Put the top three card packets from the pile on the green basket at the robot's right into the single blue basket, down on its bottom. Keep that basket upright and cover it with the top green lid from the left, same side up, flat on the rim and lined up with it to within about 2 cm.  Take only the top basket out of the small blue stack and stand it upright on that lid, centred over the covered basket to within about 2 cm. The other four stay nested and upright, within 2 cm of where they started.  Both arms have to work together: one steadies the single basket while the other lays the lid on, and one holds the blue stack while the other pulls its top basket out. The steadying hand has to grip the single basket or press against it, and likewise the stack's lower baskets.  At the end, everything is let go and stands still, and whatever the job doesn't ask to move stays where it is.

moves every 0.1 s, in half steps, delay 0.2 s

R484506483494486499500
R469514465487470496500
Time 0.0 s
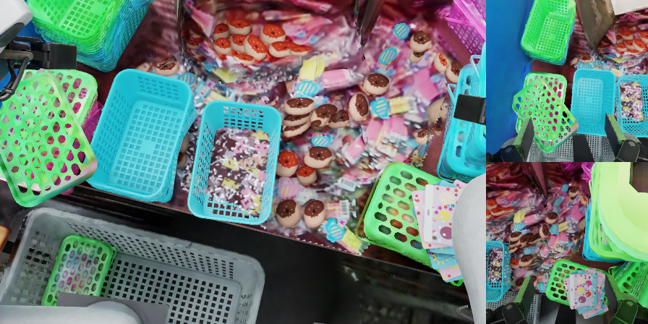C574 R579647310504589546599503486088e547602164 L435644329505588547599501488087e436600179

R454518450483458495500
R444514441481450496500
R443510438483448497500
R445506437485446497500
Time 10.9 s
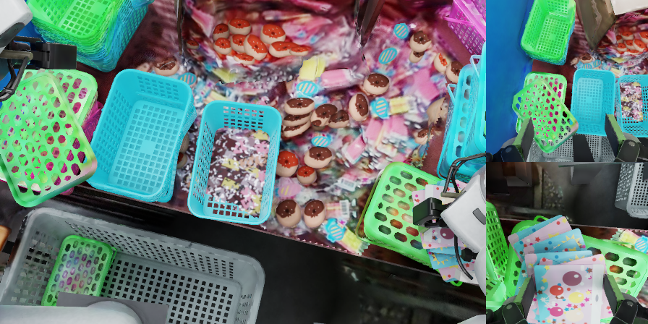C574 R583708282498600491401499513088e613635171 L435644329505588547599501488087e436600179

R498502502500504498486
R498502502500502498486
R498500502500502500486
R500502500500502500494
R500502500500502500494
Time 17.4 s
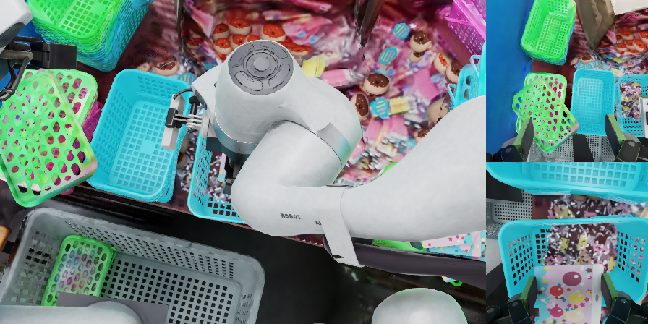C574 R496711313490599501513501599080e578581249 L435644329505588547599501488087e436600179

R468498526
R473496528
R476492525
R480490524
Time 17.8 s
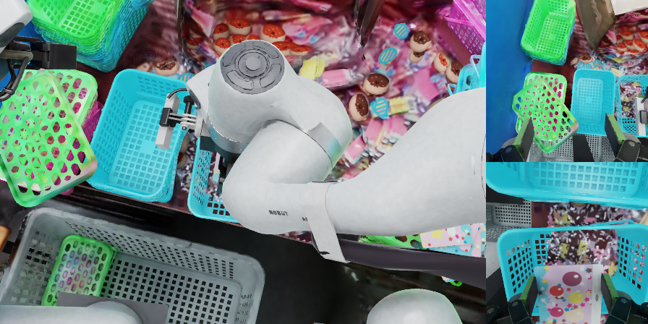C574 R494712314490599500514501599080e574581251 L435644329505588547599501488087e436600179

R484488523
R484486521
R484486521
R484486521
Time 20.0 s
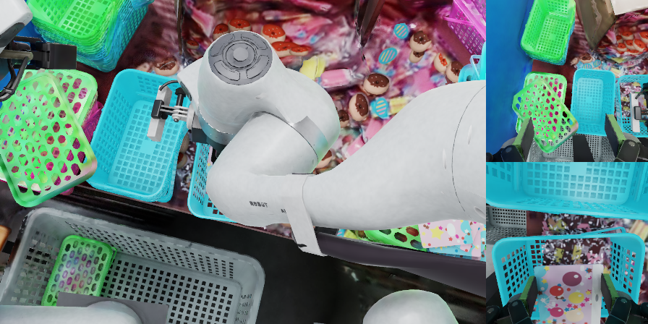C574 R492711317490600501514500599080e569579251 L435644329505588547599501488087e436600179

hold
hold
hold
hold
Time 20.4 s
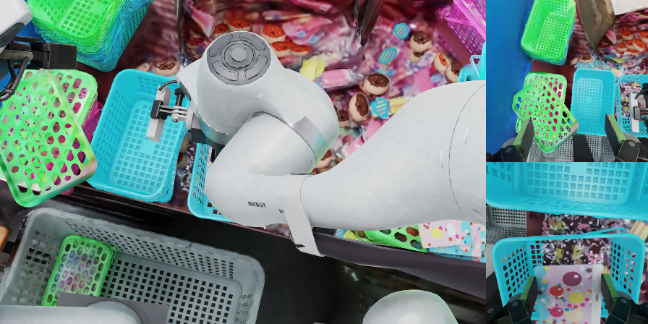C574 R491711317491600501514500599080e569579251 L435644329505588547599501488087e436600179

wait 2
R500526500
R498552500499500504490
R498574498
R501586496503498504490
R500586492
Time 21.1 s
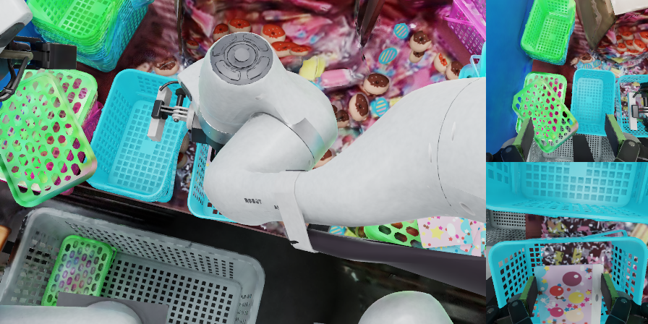C574 R491715317489599501514501599080e566579253 L435644329505588547599501488087e436600179

R500578488501498504490
R501560485
R501554484
R496552480
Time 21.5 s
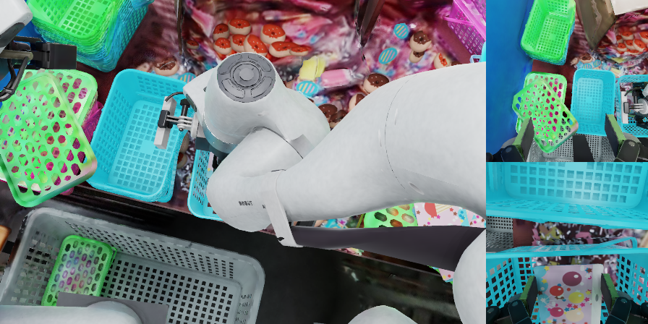C574 R491725319488599502513499599080e559581259 L435644329505588547599501488087e436600179

R492552477495502505490e539538564
R487550476495502507490e546542569
R483546477493502507490
R482542481492502510490
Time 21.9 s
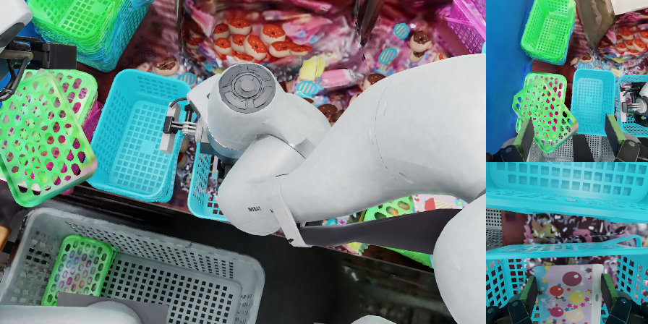C574 R493730319490599505513497599080e557583262 L435644329505588547599501488087e436600179

R483540483491502508490
R483538485493500507490e546544560
R483538483495500505490e548546560
R483532483495502505490
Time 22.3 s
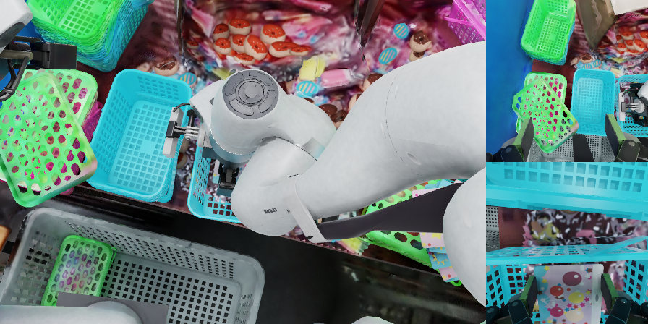C574 R493734319488599504513498599080e560586267 L435644329505588547599501488087e436600179

R486528482493502505490
R491522485493502505514
R493518487494502503508
R495518487494502503508
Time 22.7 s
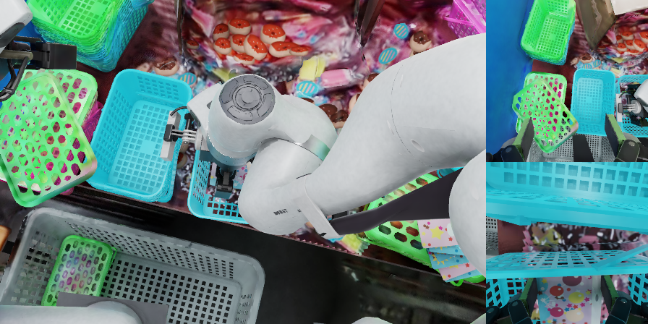C574 R491736318488599504513498599080e563588270 L435644329505588547599501488087e436600179

R495518485494502503500
R497518484494502503500
R497518484494502503500
R497518482494502503500
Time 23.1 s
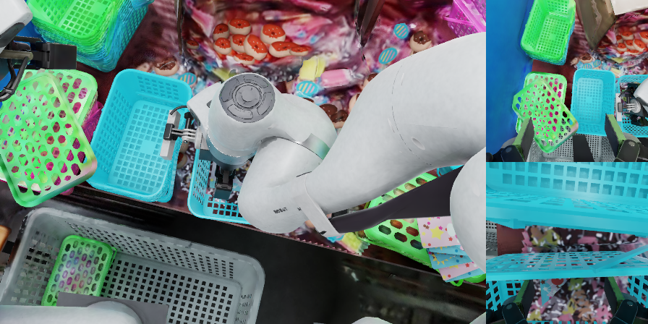C574 R491736318487599504513498599088e563588271 L435644329505588547599501488087e436600179

R495518485494502503500
R495518483494502503500
R495518483494502503500
R495518483494502503500
R495518483494502503500
R495518483494502503500
R495516485494500503500
R494512489495498505500
R495506493
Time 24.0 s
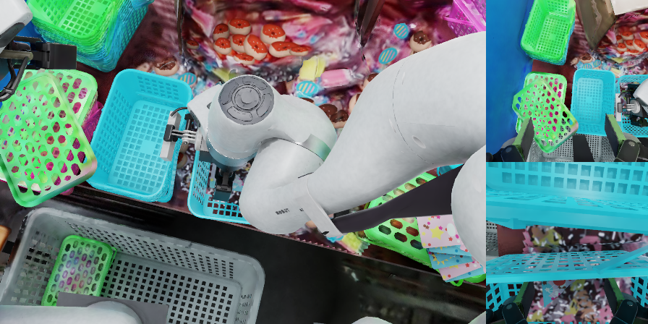C574 R491737317488599503514498599088e564589272 L435644329505588547599501488087e436600179

R495502497
R495500497
R495498495
R497498494
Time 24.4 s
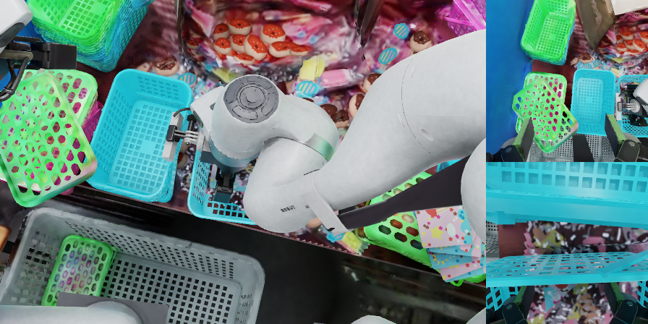C574 R491738317486599501515501599088e566591274 L435644329505588547599501488087e436600179

R497498494
R497498494
R497498494
R497498494
R499498494
R499500496
hold
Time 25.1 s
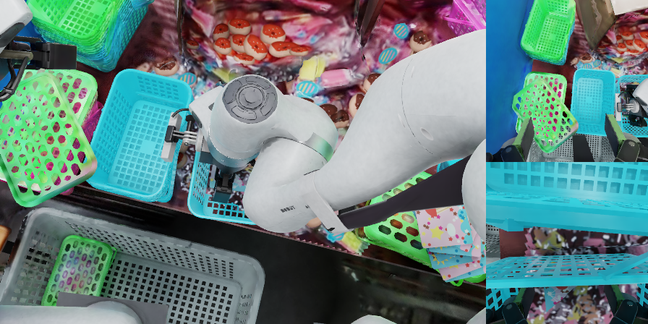C574 R491738317486599501514501599088e566591274 L435644329505588547599501488087e436600179

R501502496
R501502496
R501502496
R502502498
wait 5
R502460498
R502418498
R504382497
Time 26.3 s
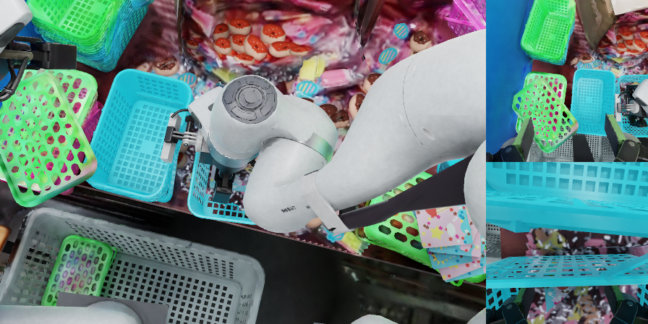C574 R490738317486599501513501599088e568591273 L435644329505588547599501488087e436600179

R515366495
R532378486502498491500
R538396476500494490500
R547428467499484492500e563492427
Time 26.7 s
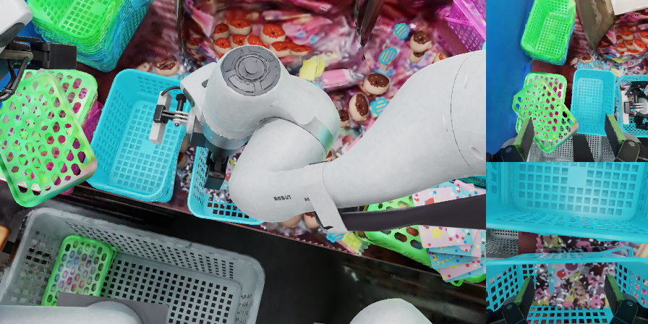C574 R488719319482598502513500599088e575587264 L435644329505588547599501488087e436600179

R549448458495474495500
R555470447492462500500
R560484440490454502500
R565494435491446504500
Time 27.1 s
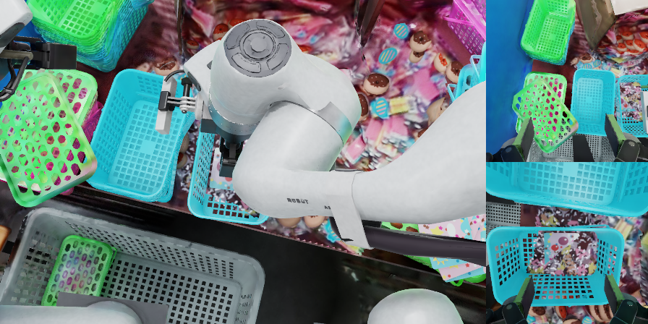C574 R495704320489599505506495600088e584584251 L435644329505588547599501488087e436600179

R568500432491444504500
R566502430491442504500
R564502429493440503500
R562502429494440503500
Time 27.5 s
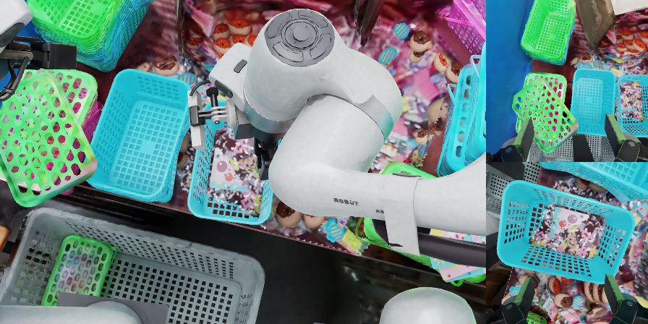C574 R507701317490599501482497598088e597589245 L435644329505588547599501488087e436600179

R562504429494438503500
R562504429494438503500
R560504432494438503500
R558504432494438503500
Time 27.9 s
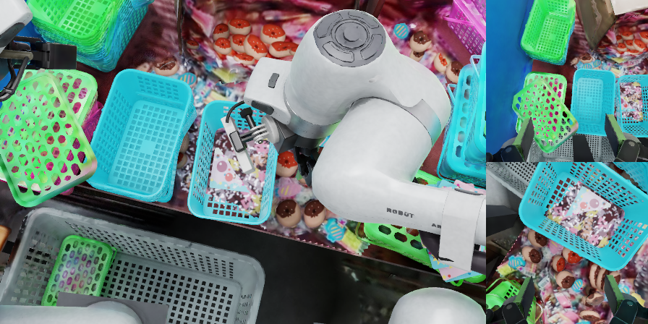C574 R520699313490600498456497590088e610597237 L435644329505588547599501488087e436600179

R556504432494438503500
R556506432494438501500
R554506433494438501500
R552506433496438501500
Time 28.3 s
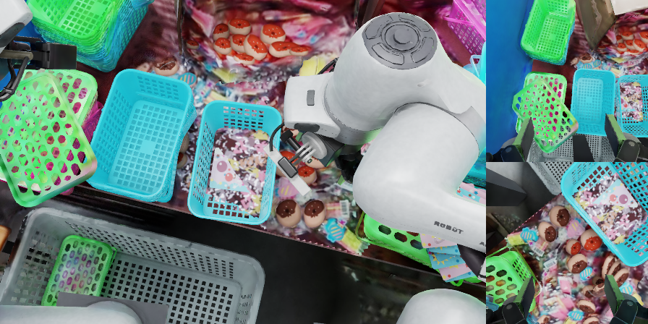C574 R533697309492600495432498574088e619606227 L435644329505588547599501488087e436600179

R552506433496436503500
R551506435496436503500
R551506435496436503500
R547506438496436503500
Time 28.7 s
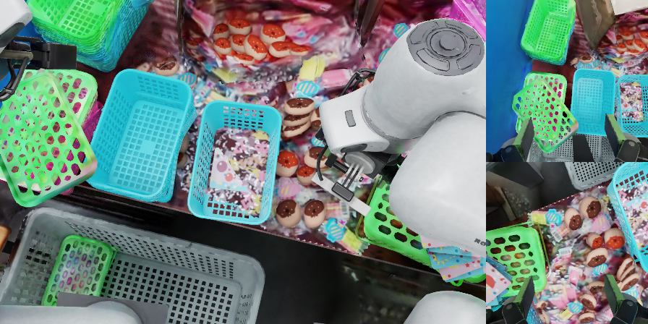C574 R546695304496600494415500552088e624614216 L435644329505588547599501488087e436600179

R545506438496436503500
R544510441496440503500
R542514443496442503500
R539524446496448503500
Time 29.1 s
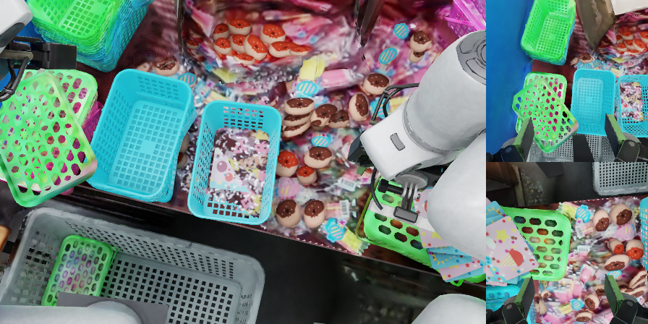C574 R559694300498600493404500527088e626623205 L435644329505588547599501488087e436600179

R537530448496454503500
R533538449496462503500
R527544452495466505500
R507542460495474505500
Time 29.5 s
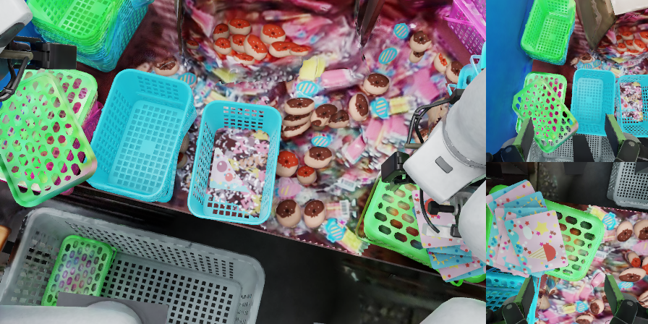C574 R571694295501600493400502508088e626631194 L435644329505588547599501488087e436600179

R497542464493476505500e490524469
R492540467495478505500e491518475
R490538469493478503500
R488540472493480503500
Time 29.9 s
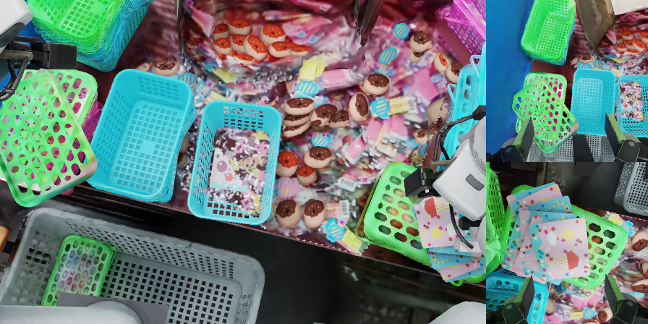C574 R579697292501600494400501501088e623635186 L435644329505588547599501488087e436600179

R485538472495482505500
R479536474495484505500
R473536477495484505500
R469536477495486505500
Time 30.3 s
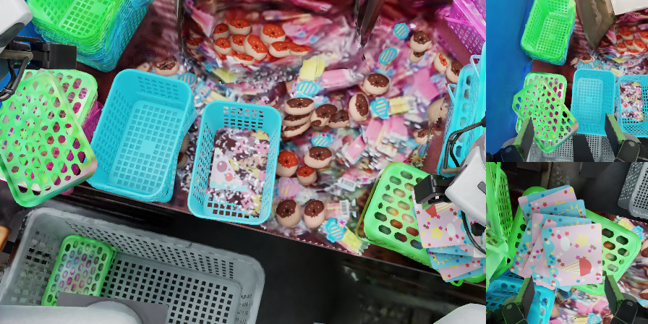C574 R583699291502600493400502498088e622636183 L435644329505588547599501488087e436600179

R466534480495486505500
R466534480495486507500
R468534482495484507500
R466532482497486507500
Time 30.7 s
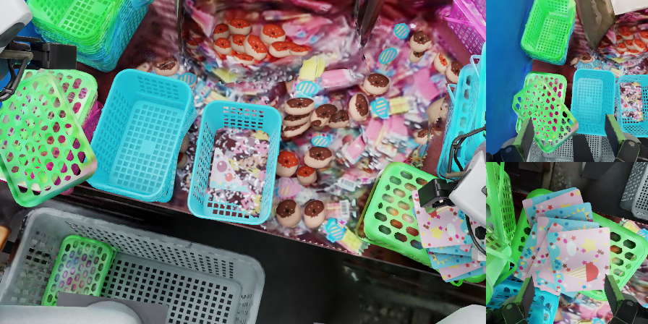C574 R585701290503600493400502498088e621637181 L435644329505588547599501488087e436600179

R464528482497486507500
R458524484497486507500
R456522484497486507500
R457522486497486507500
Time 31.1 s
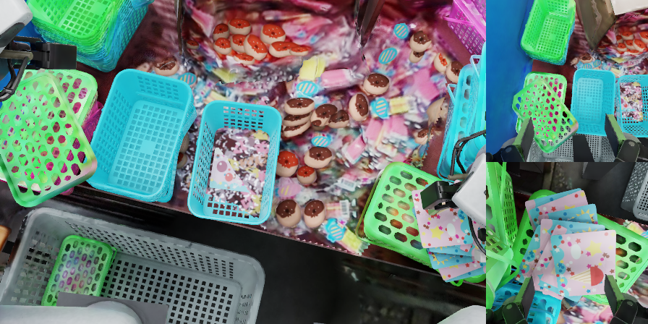C574 R586703290503600492400502498088e621638181 L435644329505588547599501488087e436600179

R457522486497486507500
R457522486497486507500
R457522486497486507500
R457522486497486507500
R463518487497488505500
R474512491498492502500
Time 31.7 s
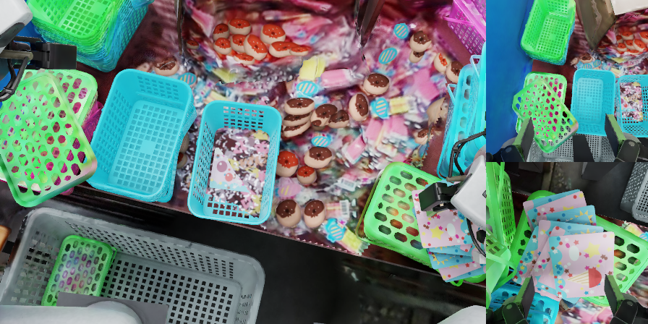C574 R585704289502600492400501496088e620638180 L435644329505588547599501488087e436600179

R487504496
R496500501
hold
hold
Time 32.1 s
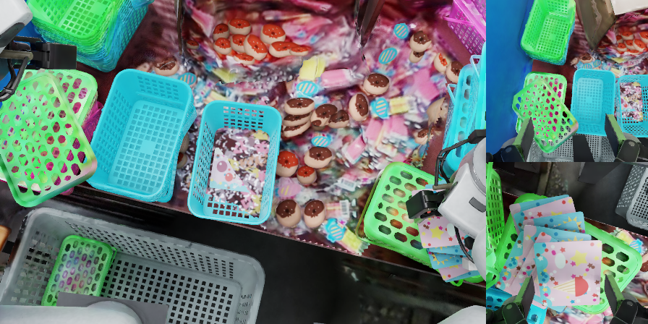C574 R581705288501600492400500492088e621639180 L435644329505588547599501488087e436600179

hold
R500504500
R500508498498498498500
R500510498
R500512498
R500512498
R500512500
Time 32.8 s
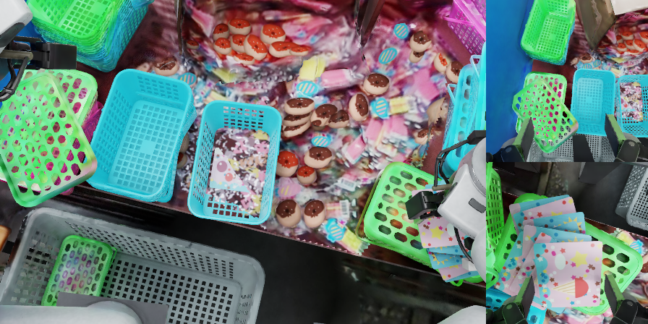C574 R581706288501600491400500491088e621639180 L435644329505588547599501488087e436600179

R500512500
R500510498
R500508498
R500506498
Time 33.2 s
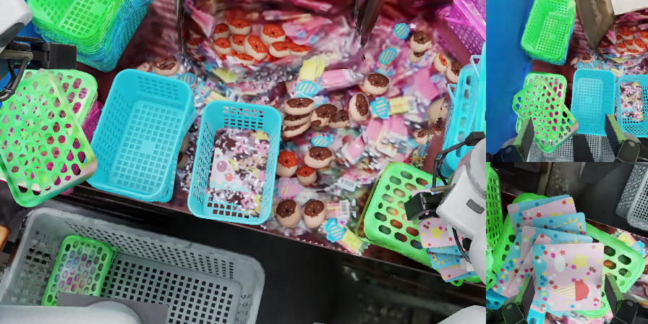C574 R581708288501600491400500491088e621639181 L435644329505588547599501488087e436600179

R500504498
R502504498
hold
hold
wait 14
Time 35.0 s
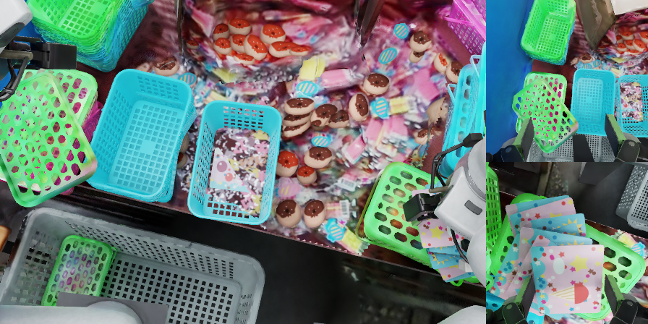C574 R581708287501600491400500491088e621639181 L435644329505588547599501488087e436600179

hold
hold
hold
hold
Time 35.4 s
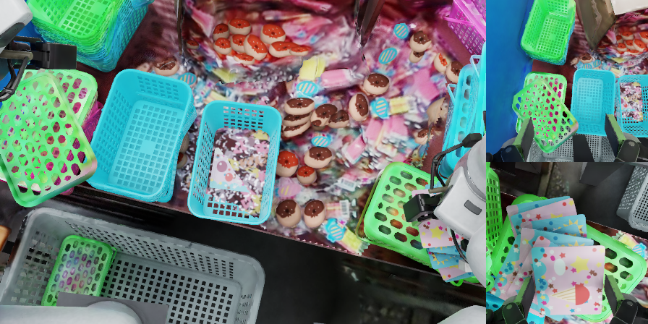C574 R581709287502600491400501491088e621639181 L435644329505588547599501488087e436600179

hold
R500498502500500500486
R500498502500500500486
R500498502500500500486
R498500498500500500494
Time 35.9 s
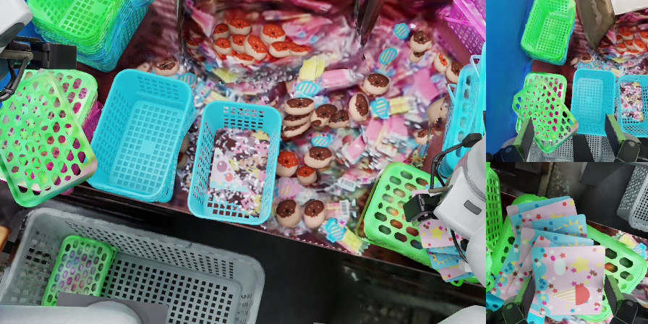C574 R581708287502600491400501491084e621638181 L435644329505588547599501488087e436600179

R498500498500500500494
R498500498500500500494
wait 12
R498484500
R498466500
R492452501500504502490
R485444499498508502490
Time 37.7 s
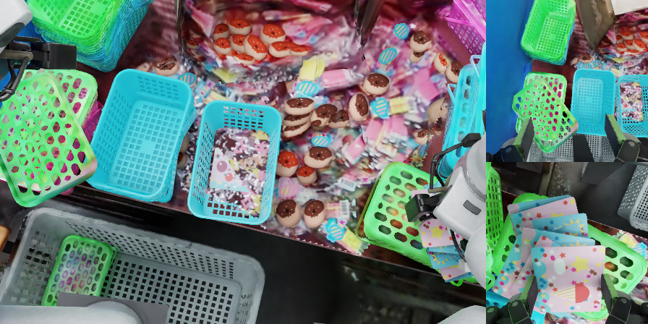C574 R581708288503600492400502490080e621638181 L435644329505588547599501488087e436600179

R470450504497518505490
R459460510497528505490
R441474519495538507490
R428484526495546507490
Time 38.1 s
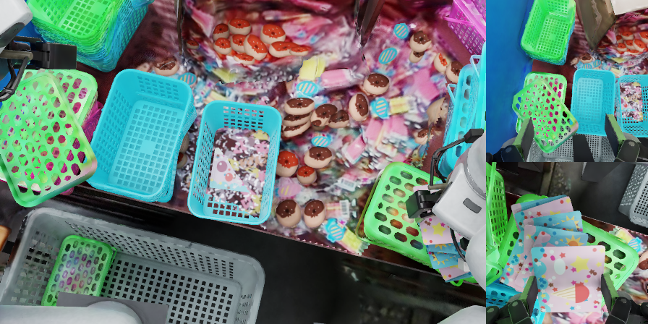C574 R579702288504600493400503495080e620636181 L435644329505588547599501488087e436600179

R420490531495552505490
R419494532494554503490
R420496531494556501490
R422496531494556501490
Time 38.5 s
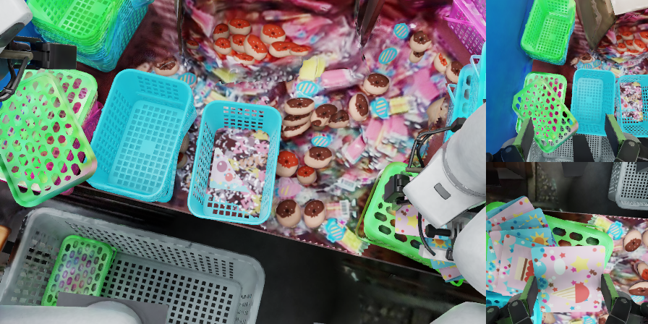C574 R569701290500600494401501517080e623634187 L435644329505588547599501488087e436600179

R424496531492556501490
R425496533492556501490
R427496534494556501490
R426496537494558501490
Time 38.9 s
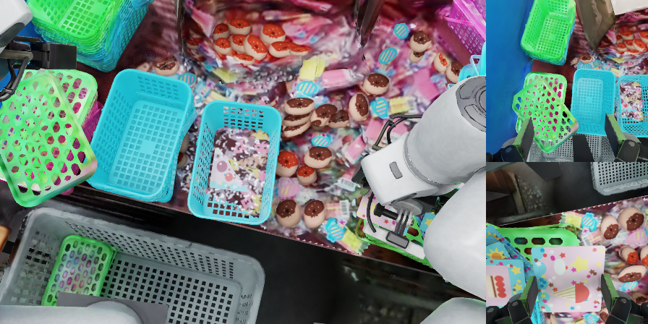C574 R557702294497600494410500543080e625626198 L435644329505588547599501488087e436600179

R426496539494558501490
R426496539494558501490
R426496541494558501490
R424496541494558501490
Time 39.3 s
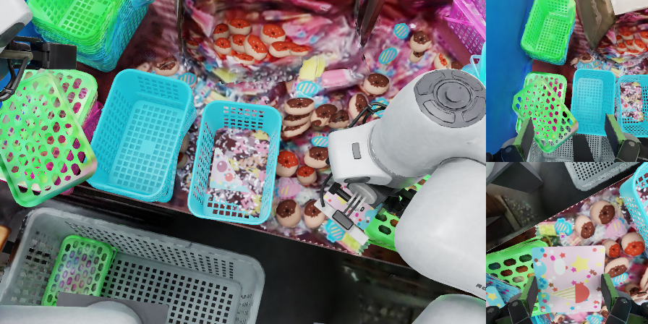C574 R546703297495600496425499566080e624617208 L435644329505588547599501488087e436600179

R425496543494558501490
R425498543494558501490
R423498545494558501490
R423500545494558501490
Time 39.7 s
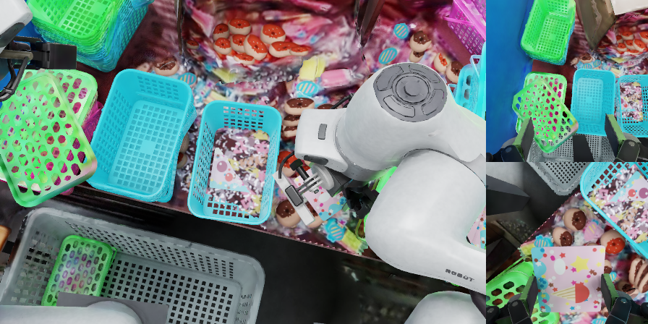C574 R534704300493600498446498584080e620608219 L435644329505588547599501488087e436600179

R423500547494558501490e432432594
R422500550496558499490
R422498550496560499490
R420498550496560499490
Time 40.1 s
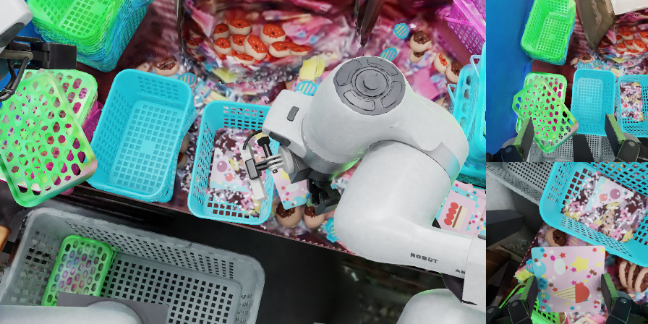C574 R523705304491600499471498596080e614600230 L435644329505588547599501488087e436600179

R424500551498554498490
R426502551498550498490
R434506549498540498490
R440508548498530498490
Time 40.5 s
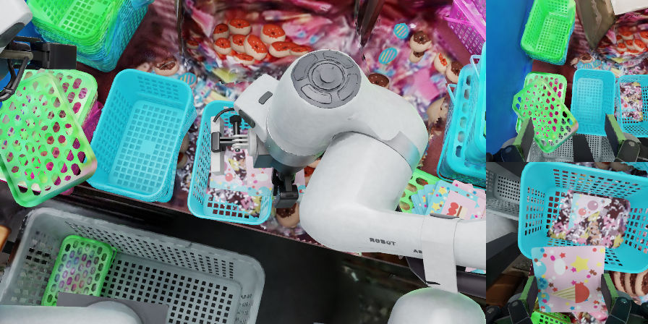C574 R512706307490600500497500600080e604593240 L435644329505588547599501488087e436600179

R457504543500520498490
R461504540500514498490
R464504535500510500490
R464504533500508500490
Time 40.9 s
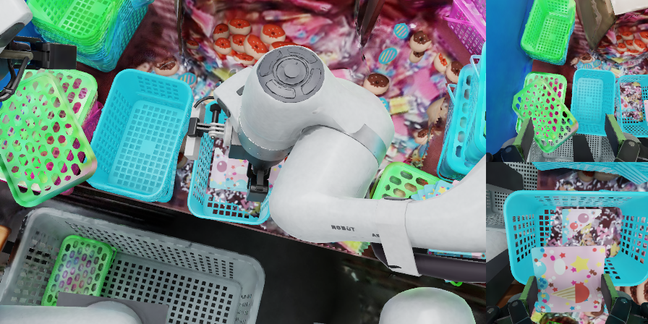C574 R505709310491600501509500600080e594587247 L435644329505588547599501488087e436600179

R470498532500508502490
R471496532500508500490
R473496532500508502490
R471496530500508502490
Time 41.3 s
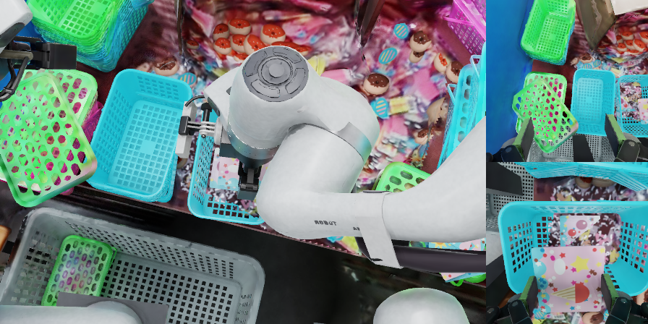C574 R502711311492600501510500599080e589586250 L435644329505588547599501488087e436600179

R469498530500508502490
R469498530500506500490
R473494530500506500490
R477490531502506500490
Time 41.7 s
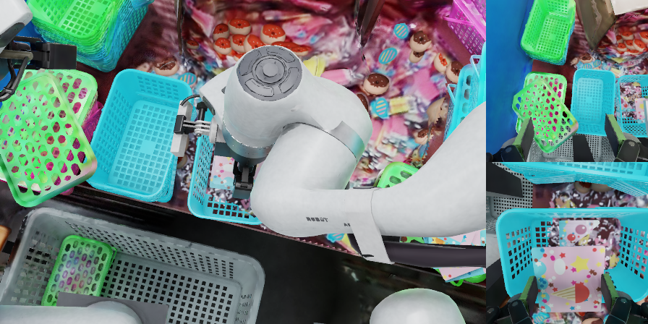C574 R500712312491600500510501599080e586585252 L435644329505588547599501488087e436600179

R483488530502508500490
R485488527502508502490
R486488525500508502490
R486488525500508502490
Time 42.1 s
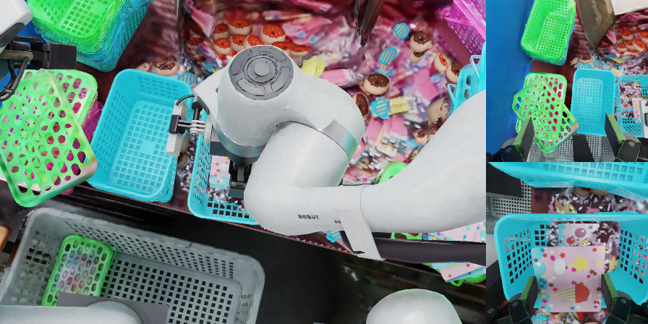C574 R498713313492600500510500599080e584585253 L435644329505588547599501488087e436600179

R486488525500508502490
R486488525500508502490
R484486523500506502490
R484486523500506502490
R484486523500506502490
R484486523500506502490
R484486523500506502490
R488488523
R493494516
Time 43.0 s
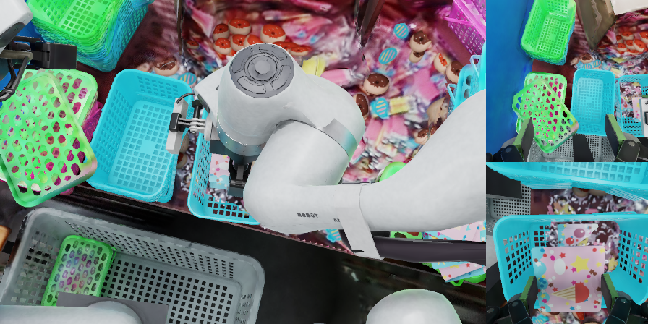C574 R498713313491600500511501599080e583585253 L435644329505588547599501488087e436600179

R498498509
hold
hold
hold
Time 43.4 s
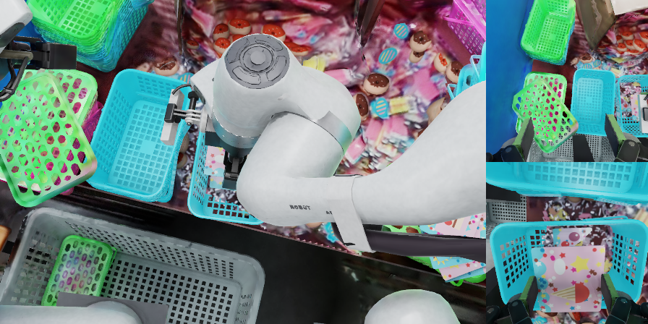C574 R496711316491600501513500599080e582584254 L435644329505588547599501488087e436600179

hold
R502526502
R502552500
R502576500
R503586495
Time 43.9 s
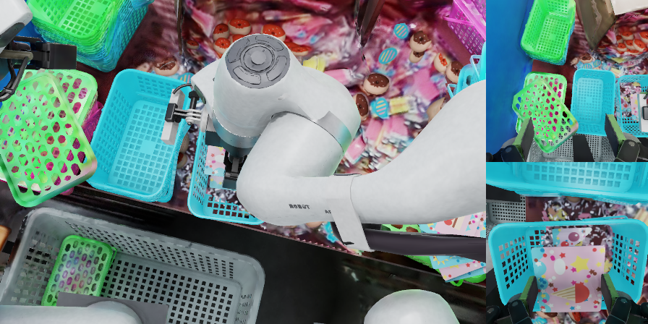C574 R496713316490600501514501599080e581584255 L435644329505588547599501488087e436600179

R503586495
R505576493
R505556495503496495490
R504546497
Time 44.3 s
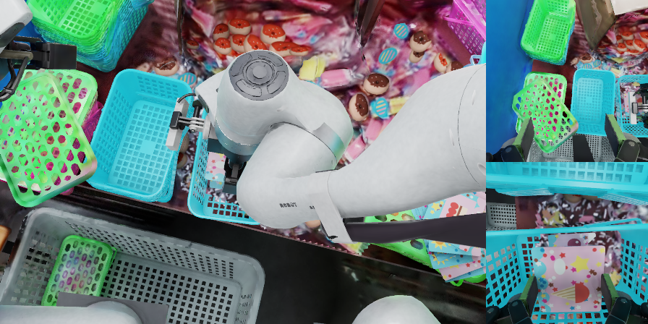C574 R496725316490599500515502599080e573585261 L435644329505588547599501488087e436600179

R502540500
R502536498
R501534494
R499530492
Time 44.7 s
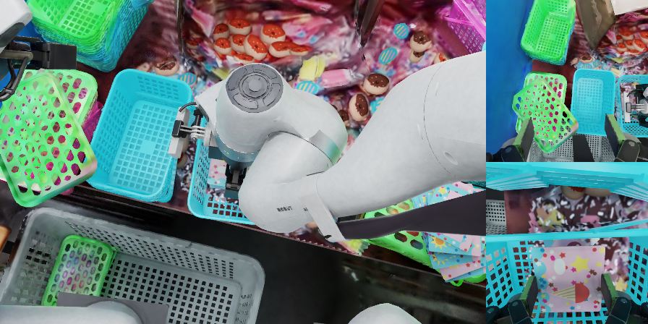C574 R497731316492600501515501599080e568586265 L435644329505588547599501488087e436600179

R496530491
R494530489
R492532489e532534541
R490532488497498505490e537538544
